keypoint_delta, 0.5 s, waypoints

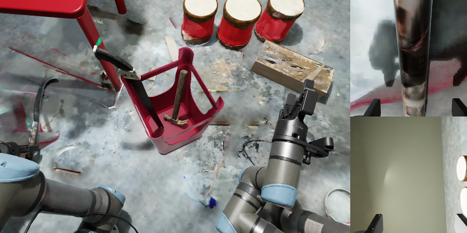R 351 544 295, 35 -6 94, 2 100 6, 88. L -704 1050 242, -1 94 34, -100 0 -3, 87. Camera 1080, 0 93 36, 100 0 0

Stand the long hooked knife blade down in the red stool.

R501500500500501499500501499 L500507502506500501497499500
